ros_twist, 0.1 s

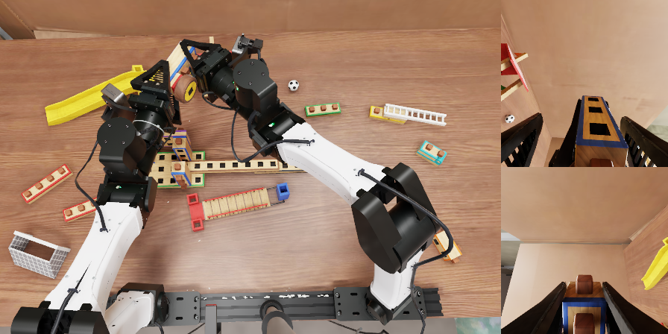R 469 145 309, 70 71 0, 1 0 -100, 31. L 416 185 296, 96 -26 -3, 3 1 100, 75. Camera 27 32 872, 34 0 -94, -2 -100 -1

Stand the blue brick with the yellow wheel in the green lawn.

right_twist: {linear: {x: 0.000, y: 0.000, z: 0.000}, angular: {x: 0.00, y: 0.00, z: 0.00}}
right_gripper: {position: 0.000}
left_twist: {linear: {x: 0.003, y: -0.006, z: 0.000}, angular: {x: 0.00, y: 0.00, z: 0.00}}
left_gripper: {position: 0.076}
